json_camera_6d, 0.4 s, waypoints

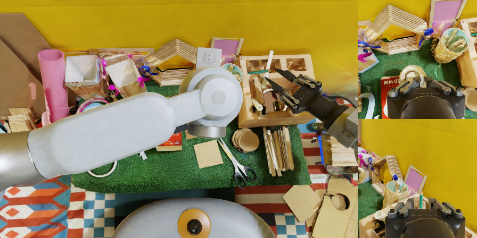R 246 -115 675, -59 -61 53, 70 -71 -5, 31. L 49 -43 681, 2 -4 100, 100 9 -1, 13. Camera 776, 0 -25 -97
{"right": {"position": [0.246, -0.115, 0.675], "rotation": [-0.405, -0.340, -0.849, 0.699, -0.713, -0.047], "gripper": 0.031}, "left": {"position": [0.049, -0.043, 0.681], "rotation": [0.088, -0.995, -0.040, 0.996, 0.089, -0.014], "gripper": 0.013}}

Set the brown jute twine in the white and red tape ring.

{"right": {"position": [0.237, -0.124, 0.682], "rotation": [-0.402, -0.338, -0.851, 0.701, -0.711, -0.049], "gripper": 0.030}, "left": {"position": [-0.037, 0.030, 0.659], "rotation": [0.102, -0.994, -0.045, 0.995, 0.103, -0.019], "gripper": 0.000}}
